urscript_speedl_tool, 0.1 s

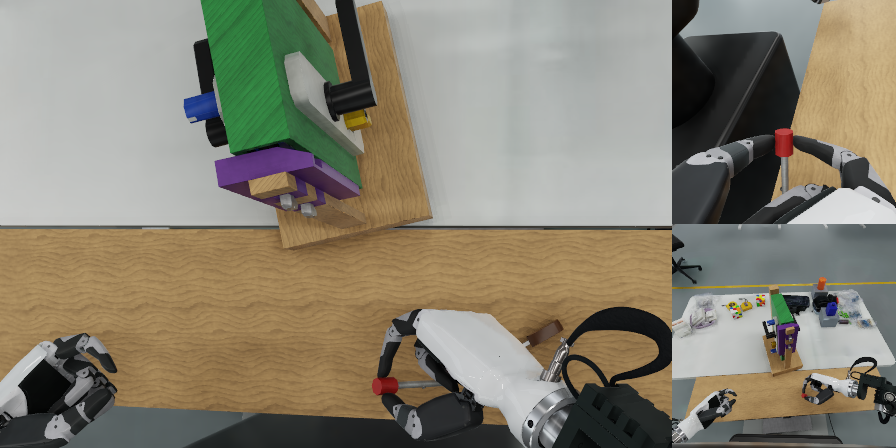R -114 727 -79, -79 50 -36, -24 28 93, 14, tips -4 119 202, -4 153 207, -13 120 143, -34 125 144, -52 130 146. L -348 684 -75, 96 -22 19, -4 54 84, 17, tips 11 116 205, 12 155 209, 20 119 144, 41 125 145, 59 131 146. Camera 859, -21 97 8, 98 21 0

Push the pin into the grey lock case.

speedl(in_tool([0.087, 0.019, 0.070, 0.01, 0.34, 0.16]), a=5) # right
rq_move(255) # right
set_thumb([0.000, 0.000, 0.000]) # right
set_index([0.000, 0.000, 0.000]) # right
set_middle([0.000, 0.000, 0.000]) # right
set_ring([0.000, 0.000, 0.000]) # right
set_little([0.000, 0.000, 0.000]) # right
speedl(in_tool([0.016, -0.030, -0.022, -0.09, -0.35, 0.05]), a=5) # left
rq_move(214) # left
set_thumb([0.000, 0.000, 0.000]) # left
set_index([0.000, 0.000, 0.000]) # left
set_middle([0.000, 0.000, 0.000]) # left
set_ring([0.000, 0.000, 0.000]) # left
set_little([0.000, 0.000, 0.000]) # left
